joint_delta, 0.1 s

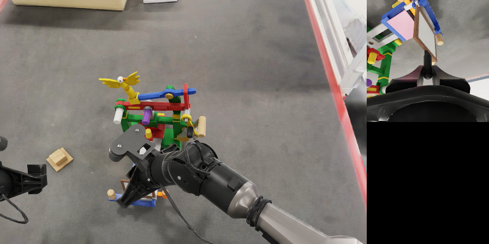R joints 49 103 -88 14 44 -13, 290 83 197, 25 51 -82, -84 54 8, 13. L joints 2 60 -52 0 48 1, 278 311 234, 66 3 -75, -3 100 1, 86. Camera 22 -23 795, 56 0 -83, 1 -100 0

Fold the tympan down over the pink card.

R493507494511499498498 L500500500500500500501
